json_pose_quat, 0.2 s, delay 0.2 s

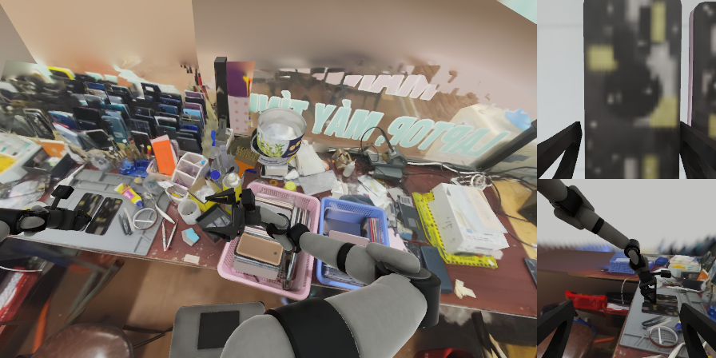R 342 -38 282, -1 99 17, 100 1 0, 84. L 455 474 17, 41 -6 -91, -17 -99 -1, 75. Camera 96 -135 814, 55 -10 -83, -6 -99 8
{"right": {"position": [0.342, -0.038, 0.282], "rotation": [0.544, -0.452, -0.458, -0.539], "gripper": 0.084}, "left": {"position": [0.455, 0.474, 0.017], "rotation": [0.014, 0.973, -0.083, 0.214], "gripper": 0.075}}

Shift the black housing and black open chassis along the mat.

{"right": {"gripper": 0.085}, "left": {"position": [0.458, 0.469, 0.025], "rotation": [0.018, 0.973, -0.084, 0.215]}}
